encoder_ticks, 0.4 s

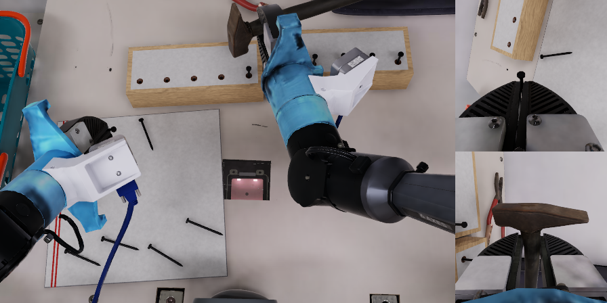R joints 52 105 -49 52 -48 63, 400 7 147, 94 26 -22, 23 -1 97, 20. L joints -22 55 -19 35 14 24, 267 223 96, 73 -13 -67, -67 -30 -68, 2. Camera 1 -1 708, 37 8 -93, 4 -100 -7
2635,3239,1487,2636,1498,2768,20,1798,2674,1835,2444,2209,2324,2

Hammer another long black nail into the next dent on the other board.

2635,3239,1487,2636,1498,2768,0,1961,2845,1828,2675,1774,1903,0
